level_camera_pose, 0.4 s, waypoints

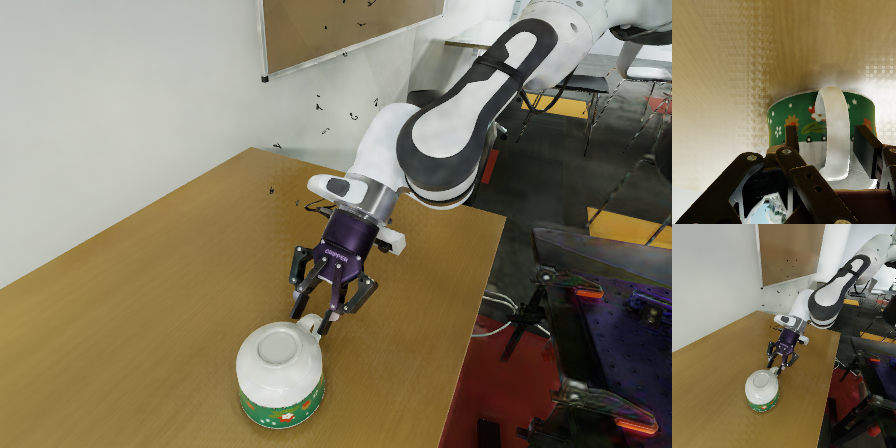R -30 437 355, -41 69 -60, 82 0 -57, 43. Camera 493, 1 59 81, 100 -2 0
R493609339459569440582500443043

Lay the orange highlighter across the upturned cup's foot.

R502598365454579460566500425042
